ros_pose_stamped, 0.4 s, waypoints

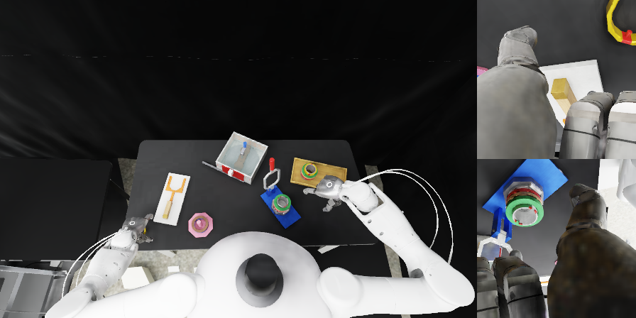R 345 -272 238, 1 0 -100, -74 -67 0, 85, tips -53 -54 197, -50 -152 196, -18 -80 94, 2 -80 88, 23 -81 82. L 258 471 57, 0 -4 -100, 98 19 -1, 85, tips -53 55 197, -52 154 196, -17 77 97, 3 78 91, 24 78 85. Camera 8 50 1295, 45 1 -90, 0 -100 -1
right_pose: {position: {x: 0.3454, y: -0.2716, z: 0.2376}, orientation: {x: -0.913, y: 0.408, z: -0.002, w: 0.001}}
right_gripper: {position: 0.0849}
right_thumb: {thumb_x: -0.0527, thumb_y: -0.0537, thumb_z: 0.1967}
right_index: {index_x: -0.0495, index_y: -0.1522, index_z: 0.1959}
right_middle: {middle_x: -0.0183, middle_y: -0.0797, middle_z: 0.0940}
right_ring: {ring_x: 0.0018, ring_y: -0.0804, ring_z: 0.0877}
right_little: {little_x: 0.0231, little_y: -0.0808, little_z: 0.0817}
left_pose: {position: {x: 0.2585, y: 0.4712, z: 0.0570}, orientation: {x: 0.636, y: 0.771, z: -0.015, w: 0.014}}
left_gripper: {position: 0.0846}
left_thumb: {thumb_x: -0.0526, thumb_y: 0.0546, thumb_z: 0.1969}
left_index: {index_x: -0.0523, index_y: 0.1535, index_z: 0.1963}
left_middle: {middle_x: -0.0172, middle_y: 0.0773, middle_z: 0.0974}
left_ring: {ring_x: 0.0026, ring_y: 0.0776, ring_z: 0.0915}
left_little: {little_x: 0.0240, little_y: 0.0785, little_z: 0.0849}

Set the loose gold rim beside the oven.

right_pose: {position: {x: 0.3453, y: -0.2716, z: 0.2375}, orientation: {x: -0.913, y: 0.408, z: -0.002, w: 0.001}}
right_gripper: {position: 0.0861}
right_thumb: {thumb_x: -0.0524, thumb_y: -0.0546, thumb_z: 0.1969}
right_index: {index_x: -0.0493, index_y: -0.1516, index_z: 0.1961}
right_little: {little_x: 0.0230, little_y: -0.0809, little_z: 0.0817}
left_pose: {position: {x: 0.2290, y: 0.5274, z: 0.0537}, orientation: {x: 0.583, y: 0.812, z: -0.002, w: 0.000}}
left_gripper: {position: 0.0874}
left_thumb: {thumb_x: -0.0525, thumb_y: 0.0548, thumb_z: 0.1969}
left_index: {index_x: -0.0521, index_y: 0.1532, index_z: 0.1964}
left_ring: {ring_x: 0.0026, ring_y: 0.0776, ring_z: 0.0914}
